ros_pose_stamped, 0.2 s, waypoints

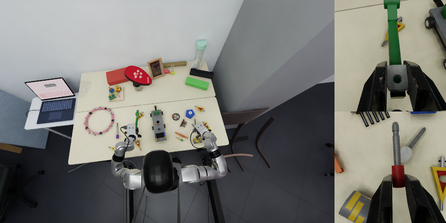R 255 -265 59, 50 21 -84, 55 -83 12, 14. L 306 167 102, 77 -5 -64, -11 -99 -4, 19. Camera 45 -41 994, 38 -2 -93, -9 -100 -2
right_pose: {position: {x: 0.2550, y: -0.2654, z: 0.0592}, orientation: {x: -0.914, y: -0.293, z: -0.280, w: 0.023}}
right_gripper: {position: 0.0138}
left_pose: {position: {x: 0.3060, y: 0.1673, z: 0.1020}, orientation: {x: 0.904, y: -0.057, z: 0.424, w: 0.002}}
left_gripper: {position: 0.0189}

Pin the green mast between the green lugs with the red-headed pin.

right_pose: {position: {x: 0.2759, y: -0.2425, z: 0.0678}, orientation: {x: -0.884, y: -0.352, z: -0.307, w: 0.004}}
right_gripper: {position: 0.0000}
left_pose: {position: {x: 0.3060, y: 0.1249, z: 0.1049}, orientation: {x: 0.896, y: -0.055, z: 0.440, w: 0.010}}
left_gripper: {position: 0.0000}
